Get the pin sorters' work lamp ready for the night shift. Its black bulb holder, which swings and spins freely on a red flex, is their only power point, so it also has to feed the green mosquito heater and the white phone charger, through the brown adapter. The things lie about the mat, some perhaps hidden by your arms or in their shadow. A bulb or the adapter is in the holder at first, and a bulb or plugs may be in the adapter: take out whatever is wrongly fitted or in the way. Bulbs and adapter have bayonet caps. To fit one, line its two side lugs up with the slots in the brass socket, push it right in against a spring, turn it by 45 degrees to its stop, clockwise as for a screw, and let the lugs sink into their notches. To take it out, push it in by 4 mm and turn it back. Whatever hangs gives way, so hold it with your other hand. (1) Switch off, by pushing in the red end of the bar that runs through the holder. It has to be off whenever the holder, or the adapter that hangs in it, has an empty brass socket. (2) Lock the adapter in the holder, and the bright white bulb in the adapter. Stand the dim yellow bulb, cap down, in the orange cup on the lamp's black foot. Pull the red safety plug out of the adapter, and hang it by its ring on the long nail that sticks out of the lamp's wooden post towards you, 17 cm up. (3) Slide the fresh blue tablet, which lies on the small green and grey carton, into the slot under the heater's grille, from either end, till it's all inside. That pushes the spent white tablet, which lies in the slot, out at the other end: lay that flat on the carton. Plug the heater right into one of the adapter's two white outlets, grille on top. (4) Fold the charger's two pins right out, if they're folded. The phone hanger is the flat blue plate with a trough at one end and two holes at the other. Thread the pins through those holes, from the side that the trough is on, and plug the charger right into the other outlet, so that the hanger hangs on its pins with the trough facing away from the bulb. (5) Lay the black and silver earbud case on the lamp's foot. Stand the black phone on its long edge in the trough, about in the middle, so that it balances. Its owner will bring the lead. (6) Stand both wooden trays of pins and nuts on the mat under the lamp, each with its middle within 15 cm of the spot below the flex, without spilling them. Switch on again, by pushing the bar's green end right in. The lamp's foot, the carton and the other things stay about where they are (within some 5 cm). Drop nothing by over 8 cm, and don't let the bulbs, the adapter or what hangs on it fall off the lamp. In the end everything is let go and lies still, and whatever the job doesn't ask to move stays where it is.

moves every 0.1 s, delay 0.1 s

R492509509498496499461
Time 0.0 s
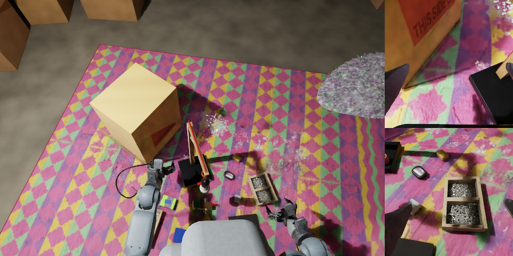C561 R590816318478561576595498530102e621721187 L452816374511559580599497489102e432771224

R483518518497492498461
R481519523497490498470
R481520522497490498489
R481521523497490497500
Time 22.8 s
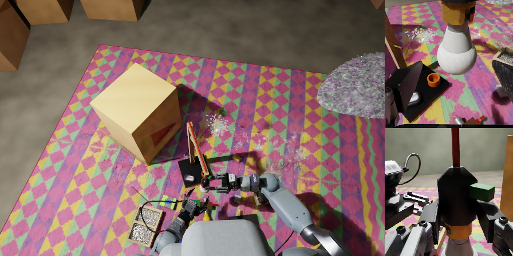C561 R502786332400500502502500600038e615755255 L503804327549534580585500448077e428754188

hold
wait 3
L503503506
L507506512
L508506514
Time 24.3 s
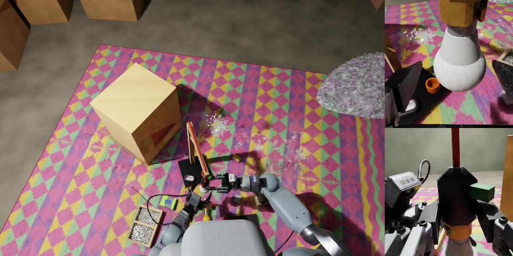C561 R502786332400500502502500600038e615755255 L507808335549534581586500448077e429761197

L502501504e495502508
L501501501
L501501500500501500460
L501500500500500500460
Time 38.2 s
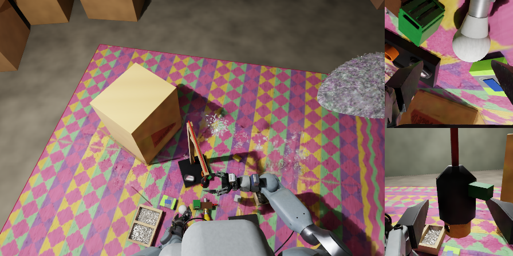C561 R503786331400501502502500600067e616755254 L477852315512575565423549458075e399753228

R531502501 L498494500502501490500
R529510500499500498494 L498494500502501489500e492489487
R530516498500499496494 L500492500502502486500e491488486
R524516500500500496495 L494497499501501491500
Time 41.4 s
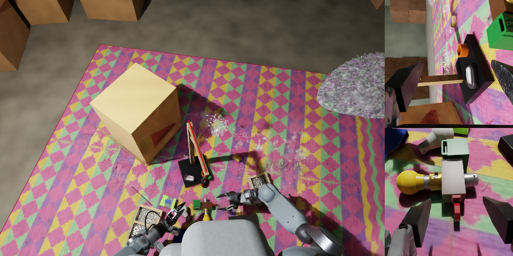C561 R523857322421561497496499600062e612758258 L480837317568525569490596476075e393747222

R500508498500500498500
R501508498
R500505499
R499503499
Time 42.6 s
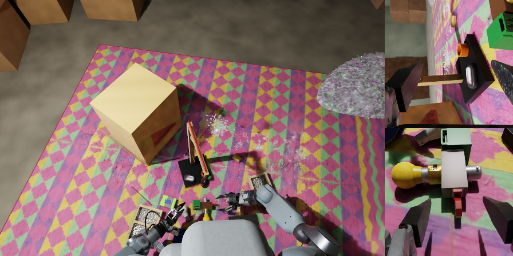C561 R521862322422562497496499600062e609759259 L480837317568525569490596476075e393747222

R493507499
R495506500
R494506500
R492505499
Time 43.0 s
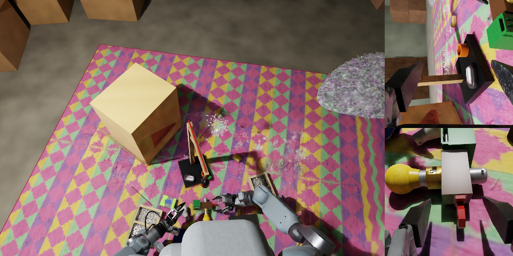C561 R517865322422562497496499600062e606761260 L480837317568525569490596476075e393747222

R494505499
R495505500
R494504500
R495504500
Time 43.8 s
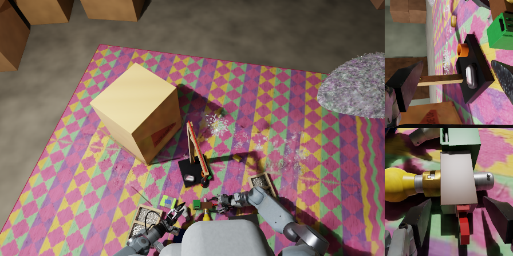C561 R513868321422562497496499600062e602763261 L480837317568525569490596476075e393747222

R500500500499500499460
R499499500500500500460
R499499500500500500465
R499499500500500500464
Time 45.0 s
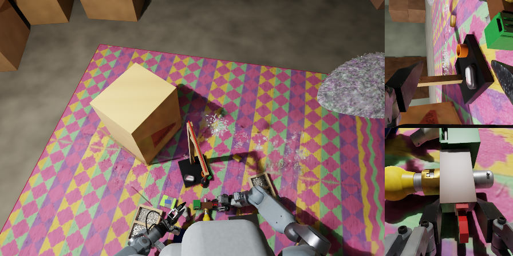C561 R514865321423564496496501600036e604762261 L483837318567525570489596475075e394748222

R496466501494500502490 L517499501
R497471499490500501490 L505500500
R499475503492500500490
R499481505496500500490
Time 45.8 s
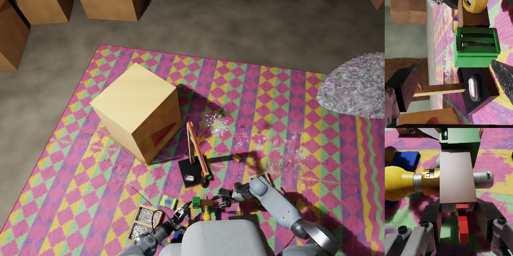C561 R513848320423562485496518598036e610758262 L489837318568525569490596476075e396750222

R500491503497500500490
R499491502497500500490
R499490503497500500490
R500491503497501500490
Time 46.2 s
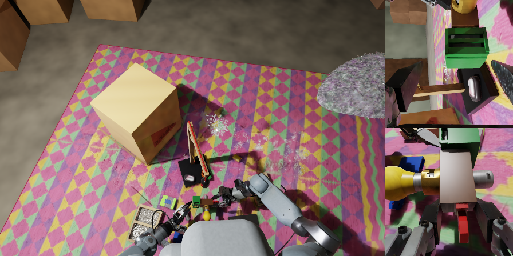C561 R513845320423562482496524597036e610758263 L489837318568525569490596476075e396750222

R500493503
R500496502
R499497502
R499497502
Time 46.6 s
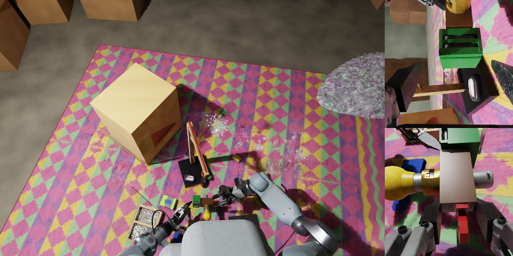C561 R513844320423561481497526597036e610757264 L489837318568525569490596476075e396750222

R499497502
R500497502
R500497502
R500498502
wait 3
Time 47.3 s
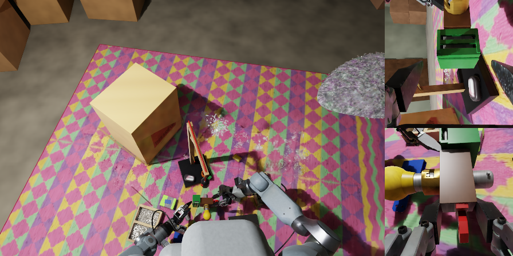C561 R513843321423561481497526597036e610757264 L489837318568525569490596476075e396750222

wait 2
L505502505
L510504510500501499500
L513503513
L511503511
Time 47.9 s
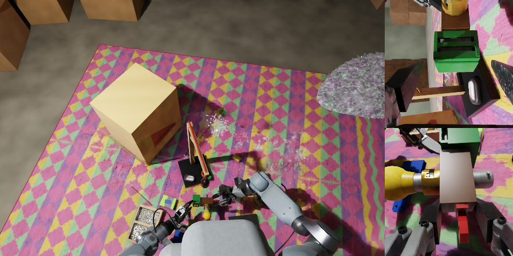C561 R513843321423561481497526597036e610757264 L491838321568524569490596476075e398752224

L509503508
L506502504
L505501504
L506502504
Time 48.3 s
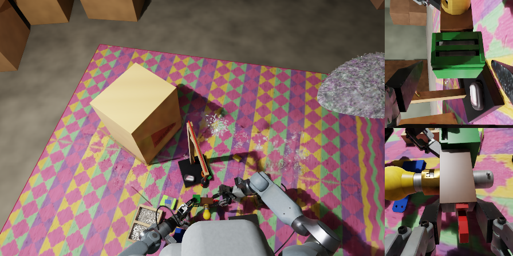C561 R513843321423561481497526597036e610757264 L493839324568524569490597476075e400755225

L507501505
L507502505
L507502505
L505501503
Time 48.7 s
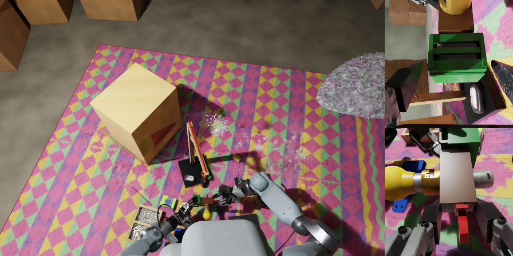C561 R513843321423561481497526597036e610757264 L495840326568524569490597476075e402756226

L503500501
hold
L502499500499500499460
L502499500499500499460
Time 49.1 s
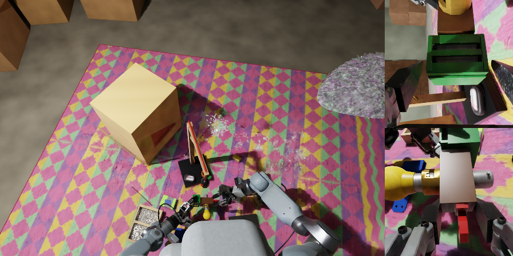C561 R513843321423561481497526597036e610757264 L496840326568525569490596476070e402756227

L501499501500500499460
L501499500500500499460
L501500500500500500460
L501500500500500500460
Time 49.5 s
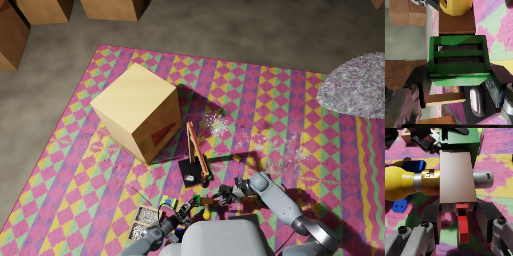C561 R513843321423561481497526597036e610757264 L496840326569524569490596475050e402756227

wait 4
L497499500
L492499500
L488498500
L486499501
L487499500
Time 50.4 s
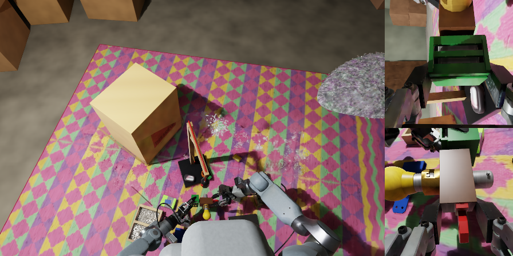C561 R513843321423561481496525597036e610757264 L494839326569524568490596475050e401756227

L490499500
L491499500
L491499500
L491499500
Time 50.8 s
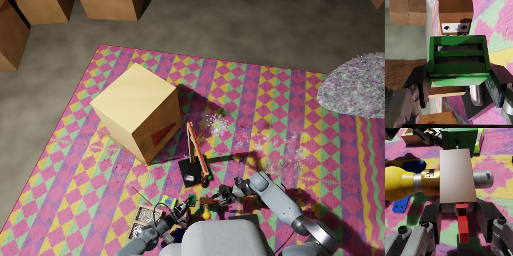C561 R513843321423561481496525597036e610757264 L490839326569524568490596475050e399754227

L492499500
L495499500
L497499500
hold
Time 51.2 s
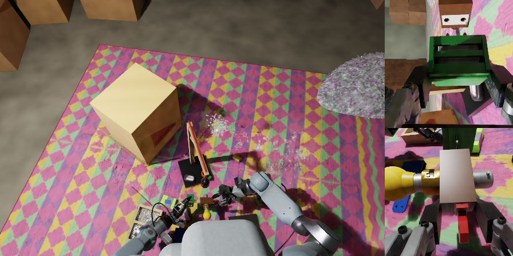C561 R513843321423561481497525597036e610757264 L488839326569525568490596475050e399753227

hold
hold
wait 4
Le493496512
Le486491525
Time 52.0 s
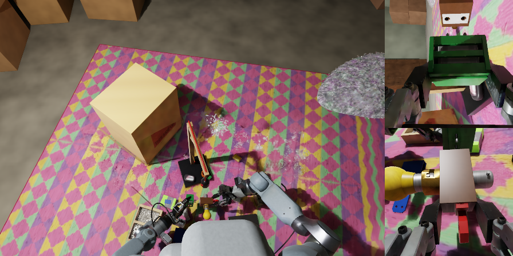C561 R513843321423561481497525597036e610757264 L487839326568524569491596475050e398753228

L502500499e485489533
L504500499e487489534
L504500498e490490535
L503500499e492490536
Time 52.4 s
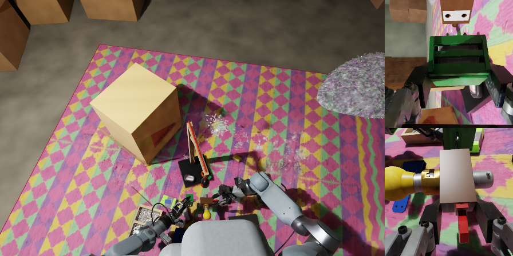C561 R513843321423561481497525597036e610757264 L487839326568524569491596475050e393749240

L503501498e494490537
L503501499e497490537
L502501499e499490537
Le501490537
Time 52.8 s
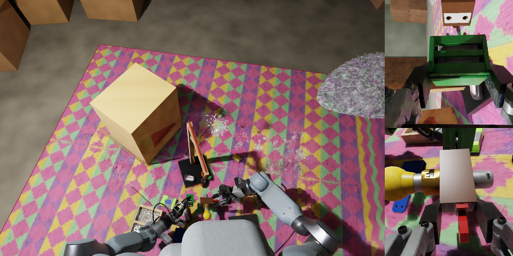C561 R513843321423561481497525597036e610757264 L487839326568524569492596475050e391745254

L501501499e504490537
L504500498e507492537
L504501498e510492537
L503500498e512492536
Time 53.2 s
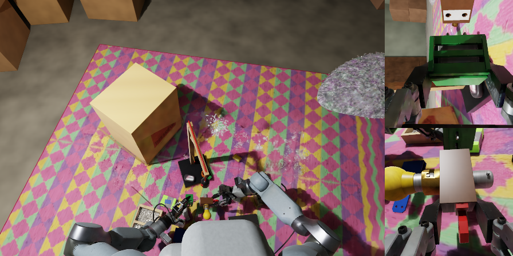C561 R513843321423561481497525597036e610757264 L487839326568524570491596475050e393741268

L503500499e514493536
L502500499e515494532
L504500498
L503501499
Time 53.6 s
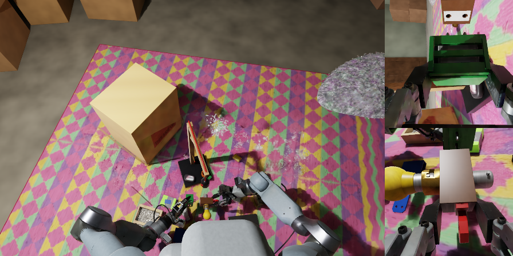C561 R513843321423561481497525597036e610757264 L487839326568524569491596475050e398738280

hold
hold
hold
hold
hold
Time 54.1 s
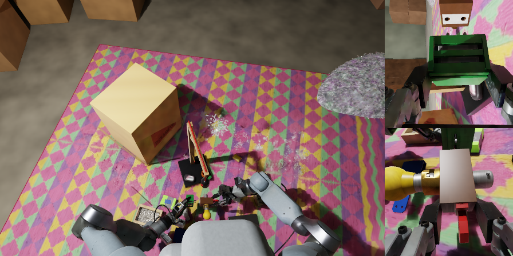C561 R513843321423561481497525597036e610757263 L488839326569524569491596475050e398738281

hold
R507492493498507504490 L502506499495495500490
R515484486497514507490 L505511498491490501490
R521483478497517507490 L510511495489488501490
R517480477497516507490 L512511495489488500490
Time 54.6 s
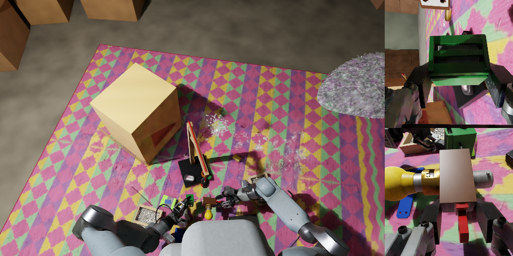C561 R517839318418556491508528596036e616755255 L488842327561532573491594467050e399739280

R515478478497516508490 L511511496489488500490
R517479479498517508490 L511512495489487500490
R510488485480520506490 L511511495489487500490
R502496491461522505490 L512511495489488500490
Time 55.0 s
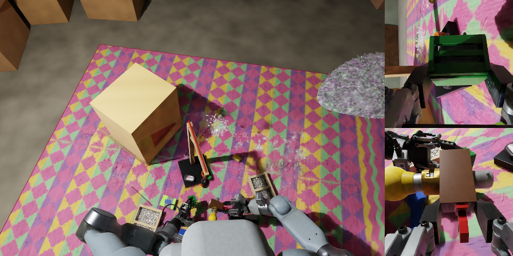C561 R524832311413548508529538588036e624749237 L490848326546544577497587451050e401743278

R497496500457523505490 L508505497486484485490
R497497500457523504490 L505500498484480470490
R497498499457523504490 L498499499483477466490
R497497500457523505490 L496500500483477467490
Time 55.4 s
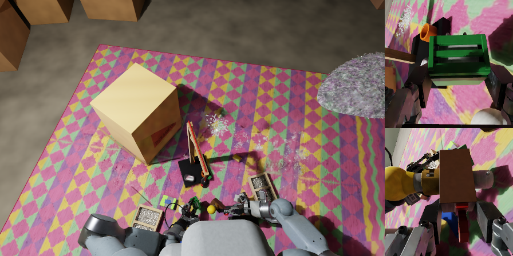C561 R524832310412547509547581535036e623749233 L494850325540550577533570437050e401746273

R507494496474516507490e526474518 L498499500483477466490
R517494491486512508490e525473508 L498500500483477466490
R520495489493510508490 L498500500483478466490
R517492489495510509490 L499500500483478466490
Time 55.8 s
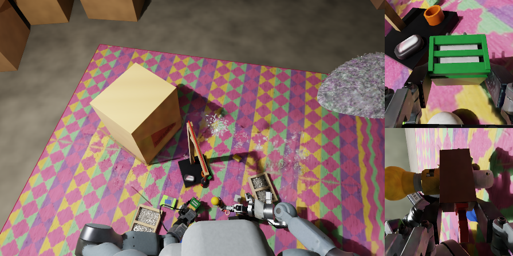C561 R528828310410540515540592497036e629742235 L493850325540551576578524443050e399749266

R511496493497506505490 L503506498487481483490
R505500497e509489510 L509511496491485499490
Re509489516 L520510494491488502490
L519511494491488502490
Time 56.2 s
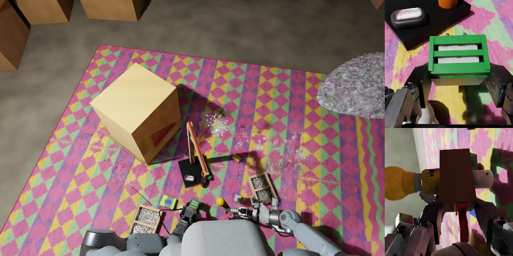C561 R532827308409535520534594491036e632739234 L495854324529557576593500464050e402753262

R498499498 L517512496492487502490
R498498500 L517513495491487502490
R499498501e505494511 L512514496493490502490
R499498501e505493513 L508513499496494501490
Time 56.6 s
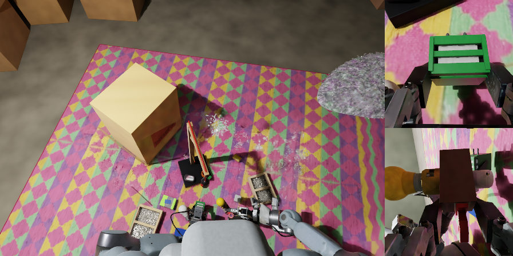C561 R532827308409535520534594491036e634737236 L501859322514567572598500481050e413761262

L503514498497496501490
R498499499 L501511498497496502490
R498498500 L501506498498498501490
R499498501e503496509 L502505499
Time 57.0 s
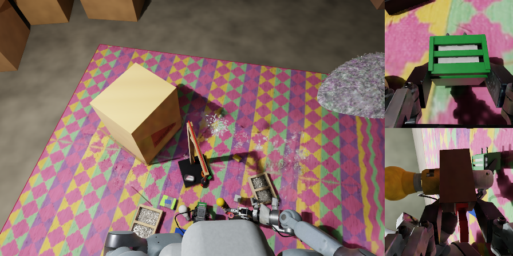C561 R532827308409535520534593491036e635735239 L503863322508571570599501487050e419764262

R499498501e503495510 L499507499
R499499500 L500508499
R498499499 L500508499
R498498500 L500507499
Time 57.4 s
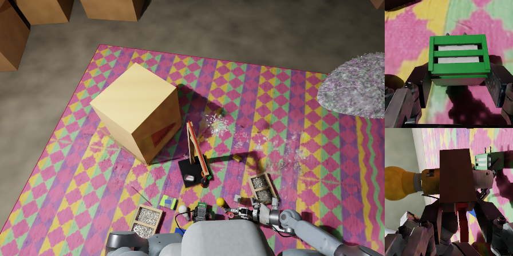C561 R532827308409536520534593491036e636734241 L503865322509571570599501487050e420764261

R499498501 L499505499
R498498500e501498506 L500502499
R498498500e501498506
R498498500
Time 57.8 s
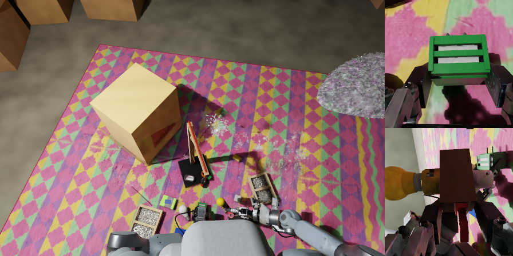C561 R532827308409536520535593491036e636733242 L503867322508571570599501487050e420765261

R498498501
R498498501
R498498500
R498498500
R499498500
R498498500
R498498500
R498498500
R498498500
R498498500 L500500499500500500520
L500500499500500500520
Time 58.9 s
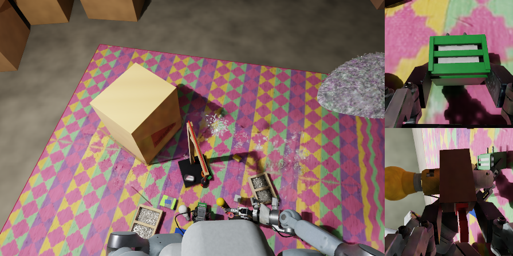C561 R532827308409535520534594491036e636733243 L503867322508571570599501487050e420765261

L500500499500500500518
L500499502500500500506
L500499502
L500499502
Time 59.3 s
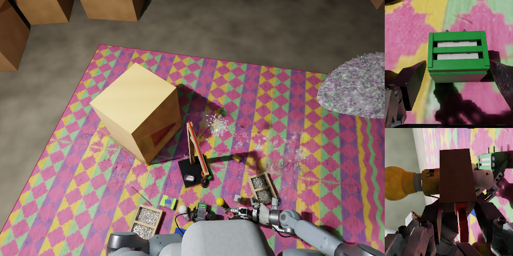C561 R531826308409535520534594491036e636733243 L503867321509571570599501487069e420765261

L500499502
L500499502
L500499502
L500499502
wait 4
R490500500 L499487492
R479500499 L498474484
R478499499 L500476483
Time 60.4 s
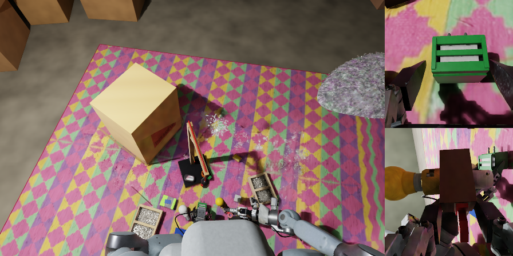C561 R529827308409535520534593491036e636734243 L502864320508571570599501488069e419764261

R477498499501500501490 L503474484502504497500
R475500500 L502469487504508495500
R480499498 L499478489502506496500
R492499498 L501478495503508494500
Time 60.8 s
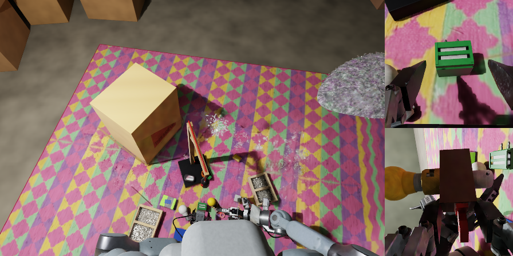C561 R520826308408534520533594492036e633738243 L502853315515568571598498481069e410760259

Re502496507 L504472498506512491500
Re503496508 L499469498507514491500
L501469497506514491500
L500468498506514491500
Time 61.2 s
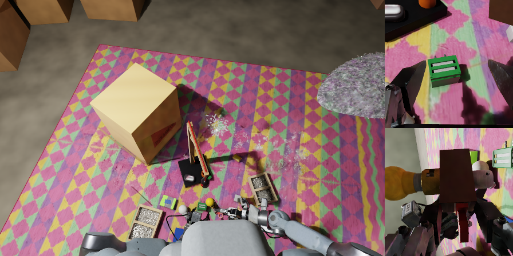C561 R519826307408534521533594492036e633738244 L504842314536560572593488464069e399751260

L500468499507514490500
L500469499507514490500
L499470498507514491500
L499469498507513492500
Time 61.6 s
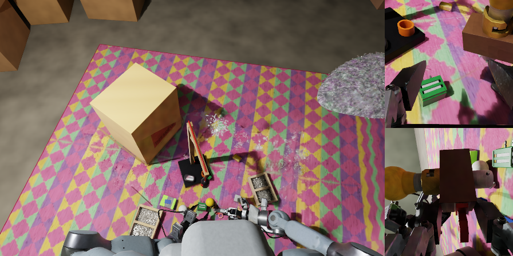C561 R519826307408534520533594492036e633738245 L505829313558546567581479445069e389740260

L499470499506513492500
Re502497506 L500472499506513492500
Re502497507 L498477501506510493500
L498483500504508495500
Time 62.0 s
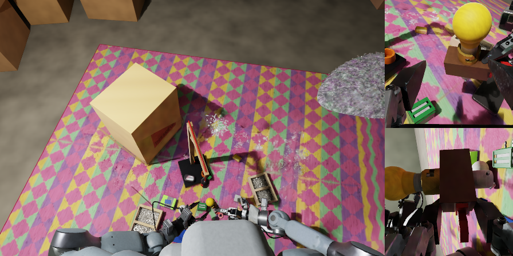C561 R519826308408534521533594492036e634737245 L506816312575532558566475429069e383732260

L498492499502505497500e496496492
L497493501502503498500e496498490
L498493499502504498500
L498492499502504498500
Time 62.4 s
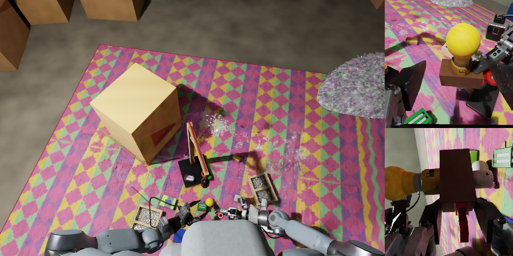C561 R519826307408534520534594492036e634737246 L506812312581526553558474423069e382730259

L498493501502503498500
L498494501502503498500
L498494501501503498500e498500493
L497494501501502498500e498500491
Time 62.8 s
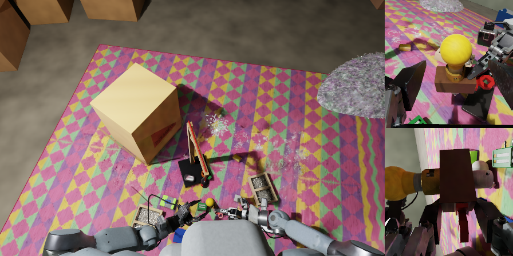C561 R519826307408534520534594492036e634737246 L506808312585521549553474419069e381729258

L497496500501501499500
Re501498505 L498499499
Re501498505
hold
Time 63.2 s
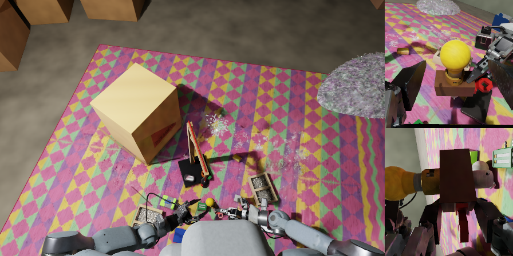C561 R519826307408534521533594492036e634736247 L506807312586520547551474418069e380728257

hold
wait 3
L506502503500501499500
L512504507
L515504510501500499500
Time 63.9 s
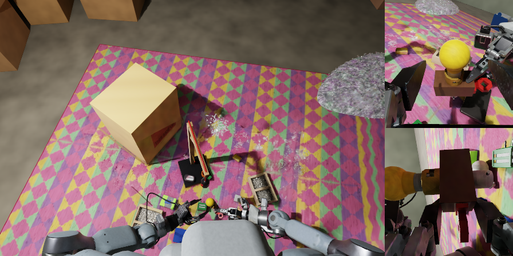C561 R519826307408534520534594492036e634736247 L507807312586519547550474417069e381729257

L512502509
L510502507e506511497
L505501505e503508494
L505501504501500500500
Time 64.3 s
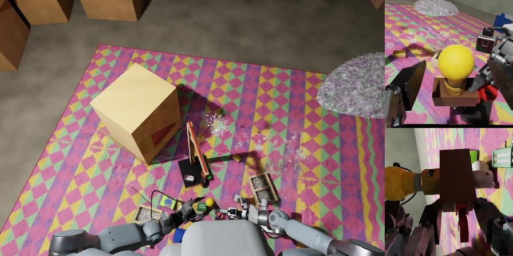C561 R519826307408534520534594492036e634736247 L512808315586518547550475417069e384733258

L506503503
L507502504
L507502505
L506501505500501499500e505509496
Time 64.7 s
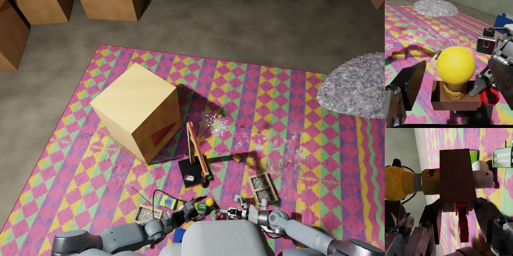C561 R519826307408534520534594492036e634736247 L514809316587518546550475417069e385735258

L504500504e503507495
L500502503
L501501500500499500460
L501501500500499500460
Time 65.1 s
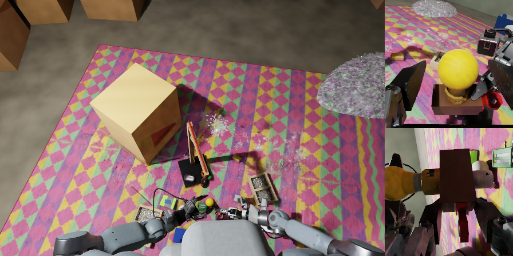C561 R519826307408534520534594492036e634736247 L515809317587518546549475416064e386737257

L502500500500500500460
L502499500500500500460
L502499500500500500460
L501499500500500500460
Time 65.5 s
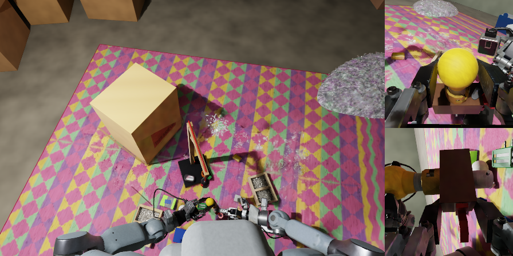C561 R519826307408534520534594492036e634736247 L515809317587518546550475417041e386737257

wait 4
L502502500
L503504500
L503505500
L502505499
L501503499
